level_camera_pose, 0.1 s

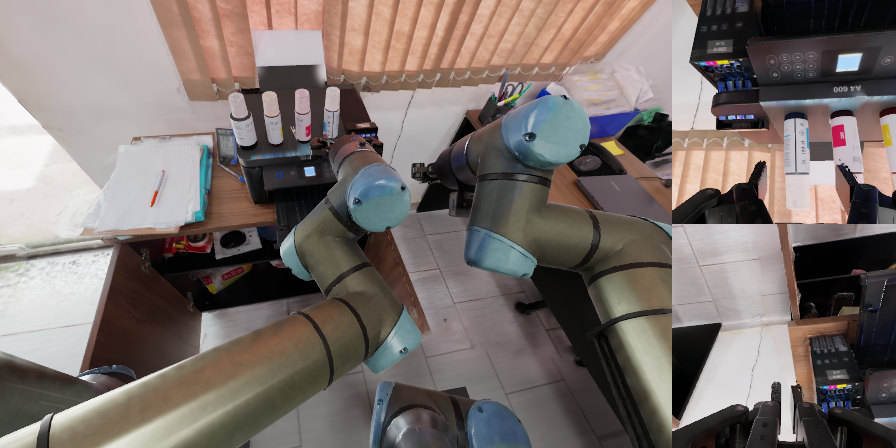R 230 423 415, -2 82 57, -100 0 -3, 10. L 35 389 484, -12 43 90, -99 0 -13, 58. Camera 988, 6 83 56, 100 -7 0
R557606354498582557400500497010 L509597371488543590401500487058

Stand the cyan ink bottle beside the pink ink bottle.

done
